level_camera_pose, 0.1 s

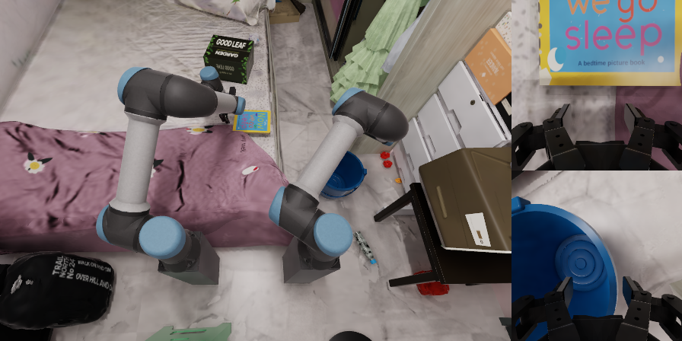R 514 1266 834, -17 97 -17, 36 22 91, 55. L -143 1087 897, 21 98 -1, -4 -1 -100, 60. Camera 1557, 0 88 47, 100 0 0
R629817459483597483536522591055 L464772474521598499496499400060

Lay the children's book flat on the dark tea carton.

R605804461448583477536545582055 L465773475521598499496500400060
